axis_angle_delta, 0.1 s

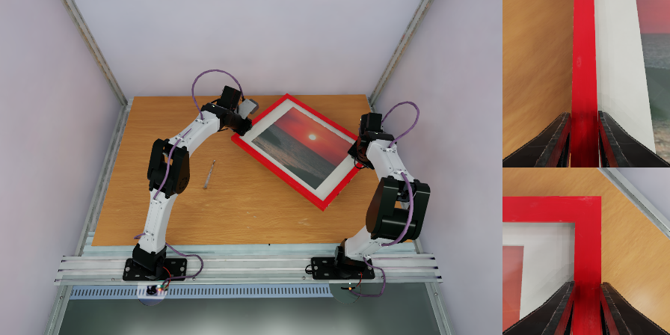R 356 -419 122, 33 -36 -87, -70 -72 2, 21. L 520 6 108, 43 -46 -78, -70 -72 4, 21. Camera -174 2 948, 51 -1 -86, -1 -100 1

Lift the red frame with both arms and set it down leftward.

right position: 1.8 4.0 0.8; rotation: 0.10 -0.94 -0.33 3.1; gripper: 0.0
left position: 2.2 3.8 2.9; rotation: -0.19 -0.93 -0.31 3.3; gripper: 0.0
